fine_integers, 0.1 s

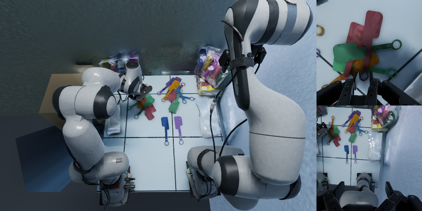R 271 -321 614, 0 0 -100, 0 -100 0, 90. L 508 107 71, 0 1 -100, -66 75 0, 29. Camera -171 4 1183, 48 -2 -88, -7 -100 -1
27075,-32058,61403,-31376,-51,46,8960,50768,10680,7079,-11010,29382,88,2874

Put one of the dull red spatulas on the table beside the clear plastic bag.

27079,-32046,61403,-31386,-38,47,8960,52227,11668,7083,-8347,30330,78,2861
